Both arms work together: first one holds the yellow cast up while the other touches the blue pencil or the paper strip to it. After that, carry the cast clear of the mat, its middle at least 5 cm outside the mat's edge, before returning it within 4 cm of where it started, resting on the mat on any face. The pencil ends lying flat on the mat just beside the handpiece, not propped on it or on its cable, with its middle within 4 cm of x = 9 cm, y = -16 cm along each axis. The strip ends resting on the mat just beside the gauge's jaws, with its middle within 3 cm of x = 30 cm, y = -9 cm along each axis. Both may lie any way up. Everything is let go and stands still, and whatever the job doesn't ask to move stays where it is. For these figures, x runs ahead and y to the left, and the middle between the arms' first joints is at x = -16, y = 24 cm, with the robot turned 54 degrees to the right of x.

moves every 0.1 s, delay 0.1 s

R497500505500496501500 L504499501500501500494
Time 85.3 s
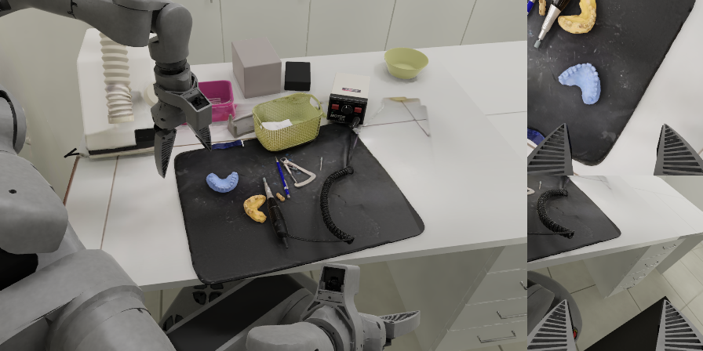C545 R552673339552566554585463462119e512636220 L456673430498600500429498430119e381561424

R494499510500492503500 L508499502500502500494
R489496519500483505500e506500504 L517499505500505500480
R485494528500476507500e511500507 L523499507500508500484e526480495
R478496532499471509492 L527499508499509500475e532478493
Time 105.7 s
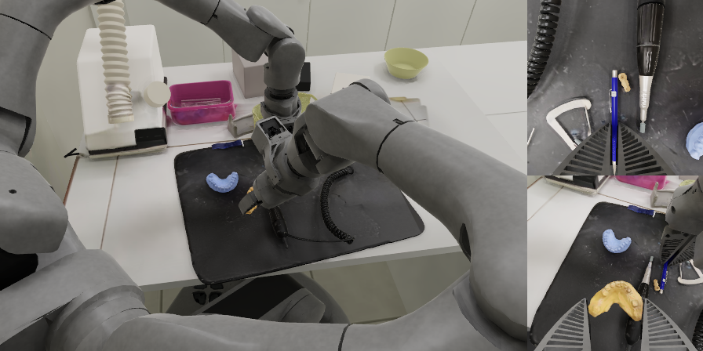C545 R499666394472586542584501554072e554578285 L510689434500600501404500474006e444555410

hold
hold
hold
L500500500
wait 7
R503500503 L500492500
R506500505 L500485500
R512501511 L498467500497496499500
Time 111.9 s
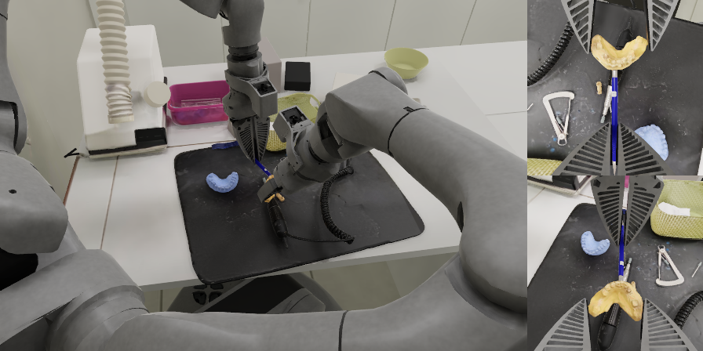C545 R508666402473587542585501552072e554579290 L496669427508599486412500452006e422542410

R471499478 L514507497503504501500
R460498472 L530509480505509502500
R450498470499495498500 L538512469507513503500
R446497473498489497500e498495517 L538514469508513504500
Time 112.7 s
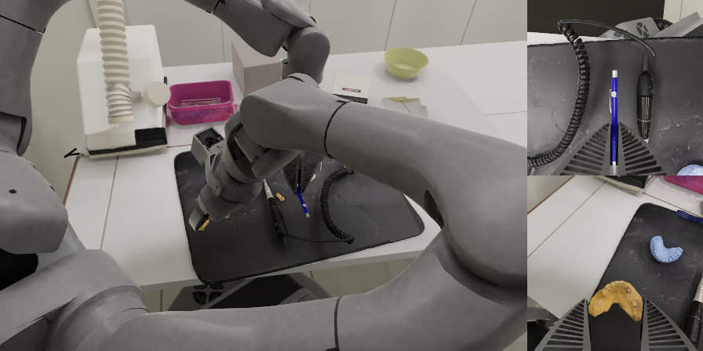C545 R476666384470589535576500565072e552575296 L520674409502600496403501477006e445546398

R437507490497486496500e477493559 L510531484504505502500
R438508493497486497500e472500563 L505531494
R444512491496487497500 L501523501
R450510492497489497500 L499516504
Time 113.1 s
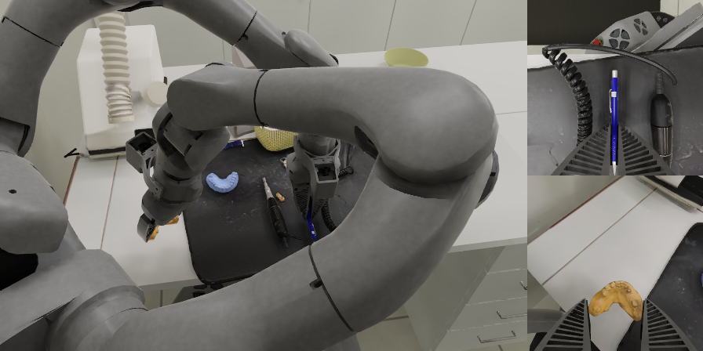C545 R448669380468592524561500579072e542570319 L525685400500600500401500485006e454552393

R465506496498493498500 L499508505
R478503498499495498500e484505522 L499503505
R490501499e493507512 L500501505
R497502498 L500501505
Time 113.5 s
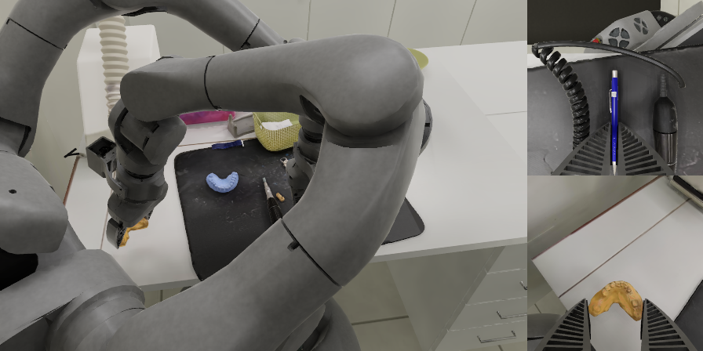C545 R435671378469593520553500585072e532569331 L525688399500600500401500485006e456554393

L500501505
L499501505
L499501504
L500501503
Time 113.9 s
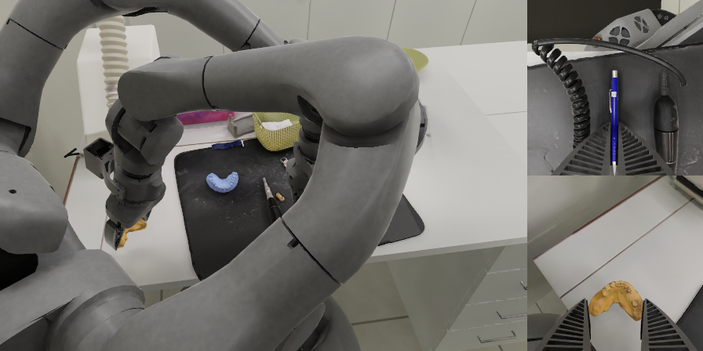C545 R435671378469593519553500585072e532570332 L525688400499600501401500485006e456554393

L500500501
hold
hold
L500500500500500500517
L500500500500500500517
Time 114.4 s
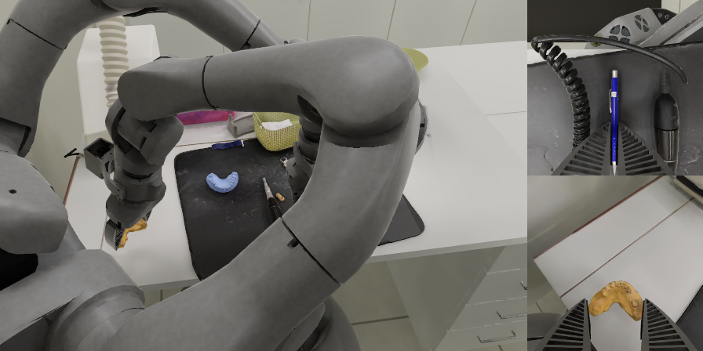C545 R435671378469593519553500585072e532570332 L525688401499600502401500485009e456554393

L500500500500500500512
hold
hold
hold
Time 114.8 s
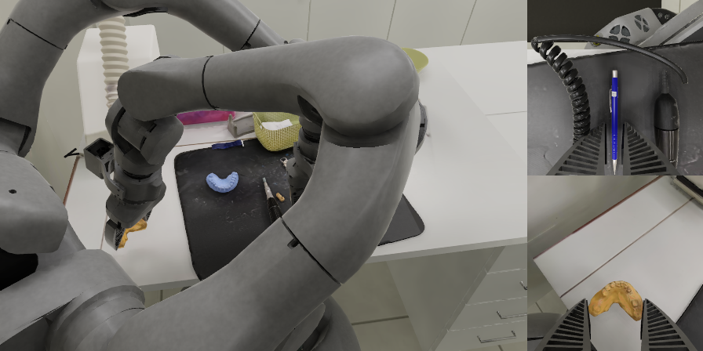C545 R435671378469593519553500585072e532570332 L525688401499600502401500485022e455554393

hold
L500490501
L500481501
R508500503500497500500 L494464510499506500500
R516501507500494499500 L489451519499512500500
R535502517499488498500 L480462536499523500500
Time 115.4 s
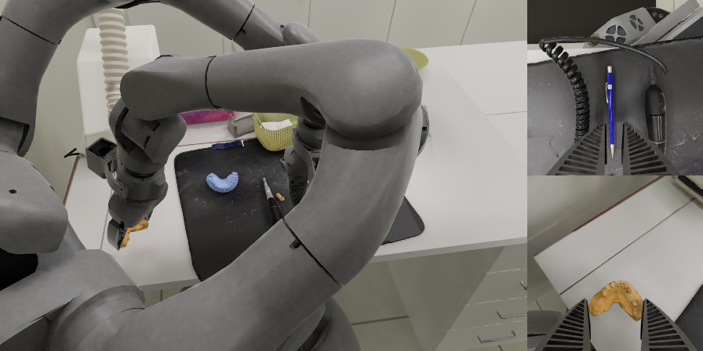C545 R437671379469593518550500587072e533572332 L523679404498600502400498490022e452551394

R549502523499483497500 L473478546499531500500
R561504526498482497500e523529486 L467491550498534500507
R562504526498481497500e520518483 L467495550498534500507
R548503518498486497500e514509486 L480499528498520500505
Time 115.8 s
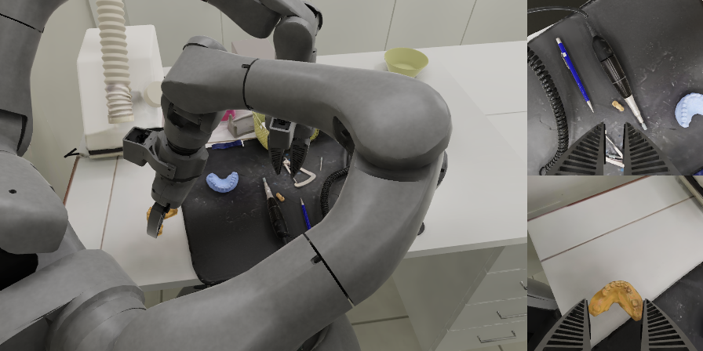C545 R453672388469594512530498595072e539581330 L512671424499600504405497533026e441548404

R553503519498483497500e511505487 L480500527498520501508
R557503524499480497500 L473500541499529501507e491513520
R560500529500479497500 L464502550498533501509e487519527
R560500530500479496500 L462503549498533501507
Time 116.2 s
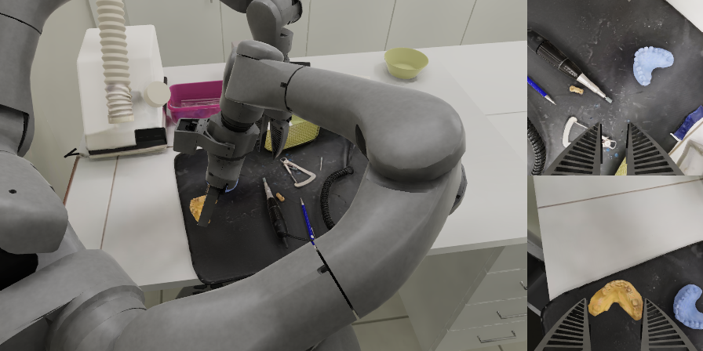C545 R471674395471596503509500600072e543583326 L504671437499600505420496560034e437552412

R554511526500486497500 L457509544497533502500
R545522521499494499500 L451516540497533503500
R528530511e499511505 L448524530497528503500
R514534504e499505503 L447521528498531502500e461495512
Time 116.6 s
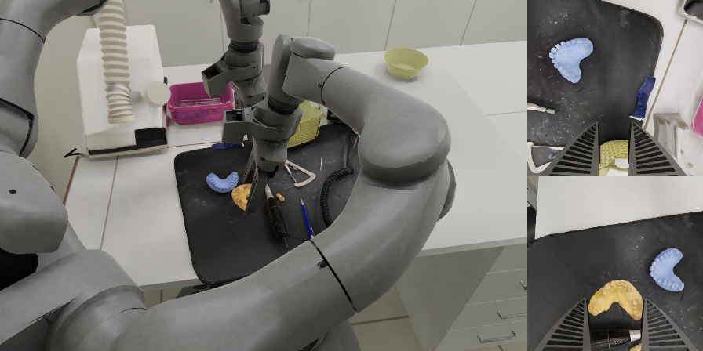C545 R494679407474597497490500599072e543589328 L490674456500600505454495589040e429559423

R504523502 L449516524498525502500e461495511
R502513501 L454513518498518502500e466495508
R501508499 L468507510498511501500e476496505
R502504499e500495499 L488501501498504500500
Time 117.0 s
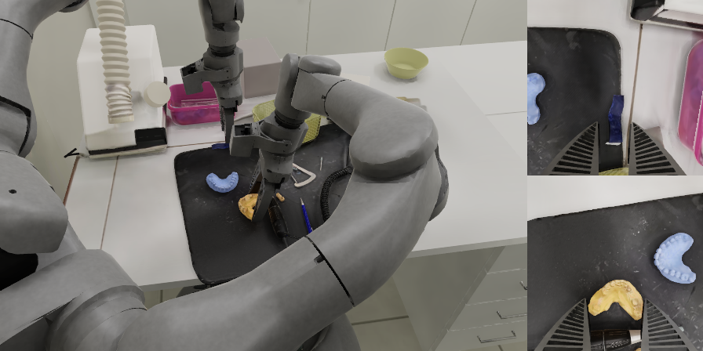C545 R496686408474597497490500599072e542591329 L476680464498600505475495597040e422558425

R502502499e499494499
hold
hold
hold
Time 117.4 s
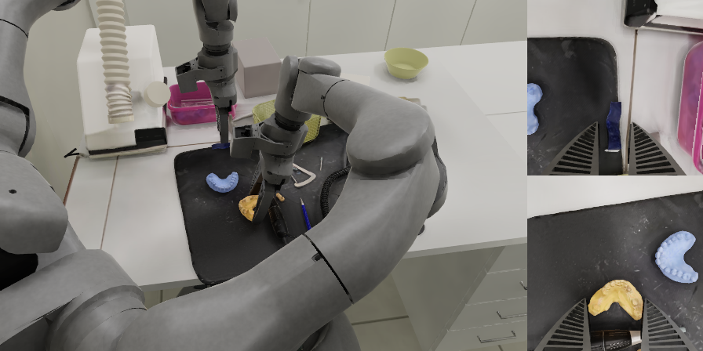C545 R496687408474597497489500599072e542590329 L475680464499600504477496597040e419558425

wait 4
R500500500500500500518 L500503501499501499500
R500500500500500500518 L500506502498501499500
R503492500500500500513 L502512501497501499500e508500497
R505484500e498482497 L503515501497501499500e513499495
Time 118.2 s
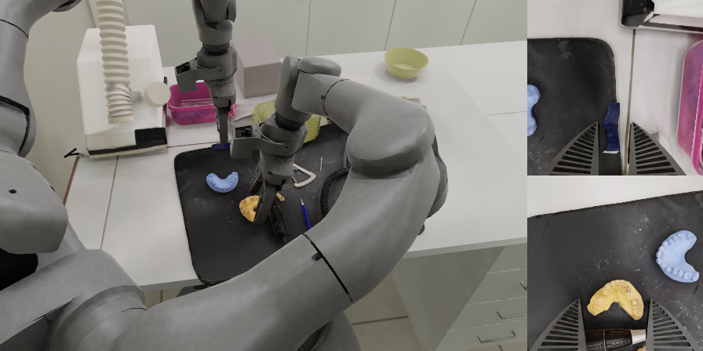C545 R497687407475597497489501599087e542589329 L474682464499600501477498597040e419558425

R514466497e500473491 L506511503
R522450497 L505511502
R529454489 L502511501
R532464482 L501509499e510496494
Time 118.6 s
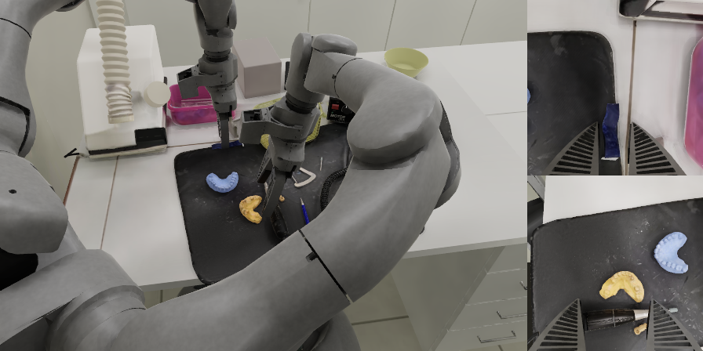C545 R502674405475597496489501599089e543581326 L475687465500600500479500598040e423559425

R525478483e506479477 L501505499e510493491
R518487489e501480484 L505498500
R507491498 L505499499
R502495501 L502500498
